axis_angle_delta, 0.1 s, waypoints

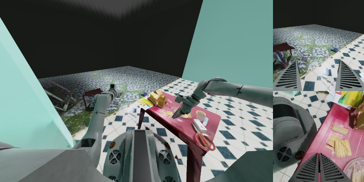R 255 -294 44, 16 34 -93, 91 -41 0, 1. L 518 236 141, 92 1 -39, 1 -100 1, 119. Base. Camera -247 27 559, 89 0 -46, 0 -100 0

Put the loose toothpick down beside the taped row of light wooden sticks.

right position: -0.4 -0.6 -0.4; rotation: -0.84 -0.28 0.46 0.4; gripper: 1.0
left position: 0.0 0.0 -0.1; rotation: -0.02 1.00 -0.02 0.1; gripper: 11.9
base: 0.0 0.0 0.0
